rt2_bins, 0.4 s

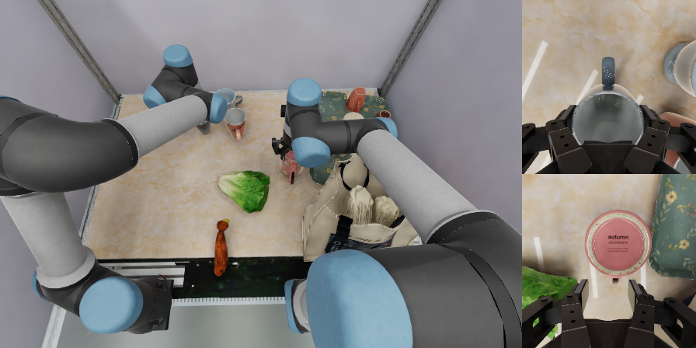R 418 -146 160, -1 0 -100, -6 -100 0, 44. L 628 177 94, 1 -2 -100, 50 -86 3, 67. Camera -7 -45 909, 44 0 -90, -2 -100 -1

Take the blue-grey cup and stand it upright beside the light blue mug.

0 124 125 127 128 128 128 123 128 129 123 129 129 128 175
